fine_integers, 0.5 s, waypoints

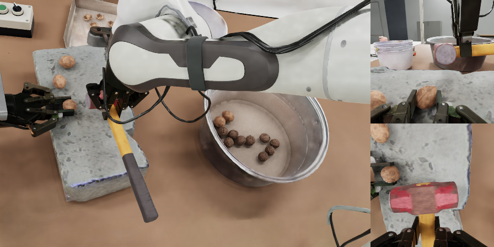R 406 -43 170, -14 12 -98, 22 -96 -14, 25. L 455 57 114, 23 -96 -16, -97 -24 -1, 32. Camera -18 11 847, 49 -28 -83, -12 -96 25
40568,-4331,16950,-29839,-3483,1898,2508,45500,5747,11415,15095,-11921,12964,3243

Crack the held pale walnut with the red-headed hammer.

43139,-4148,13480,-31295,-3533,750,0,45659,5847,10750,15328,-11976,12858,26
